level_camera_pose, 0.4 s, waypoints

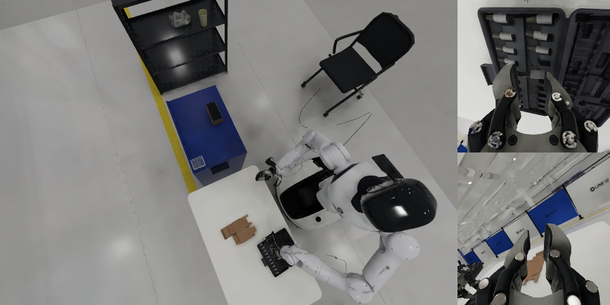R 201 1334 239, -79 -46 -41, -61 52 60, 19. L 310 1467 -220, -24 97 -3, 84 23 49, 32. Camera 1531, 0 95 30, 100 0 0
R550834310421454459439552560019 L578867195476597497584523549032

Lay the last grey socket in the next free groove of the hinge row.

R550833310421454459439552560019 L578869195476597497584522549022
